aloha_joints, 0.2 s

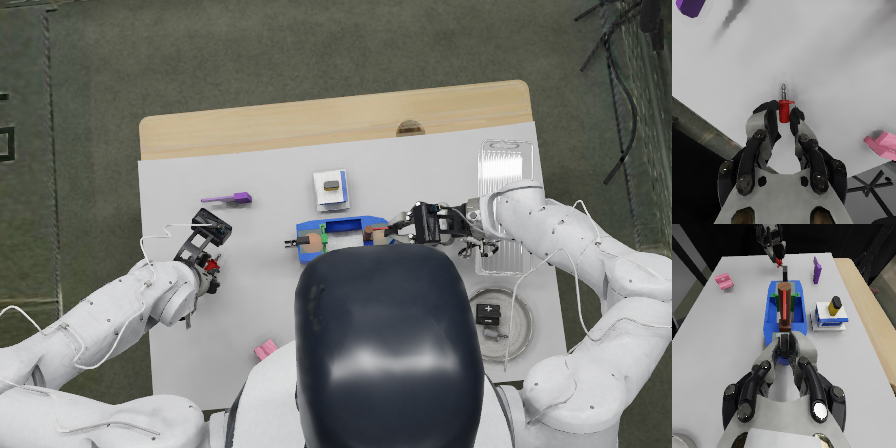R joints -42 -47 -3 -62 -73 -36 -43, 321 -96 99, -1 94 -34, 100 1 0, 11. L joints 51 -32 -4 -98 33 11 -31, 288 256 42, 24 -20 -95, -62 -79 1, 13. Camera 93 29 1625, 16 -1 -99, -9 -100 0
[0.887, -0.558, -0.078, -1.711, 0.575, 0.191, -0.545, 0.11, -0.726, -0.818, -0.047, -1.087, -1.278, -0.625, -0.749, 0.09]

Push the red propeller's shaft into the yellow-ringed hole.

[0.861, -0.537, -0.075, -1.728, 0.616, 0.089, -0.518, 0.00, -0.726, -0.818, -0.047, -1.087, -1.278, -0.625, -0.749, 0.00]
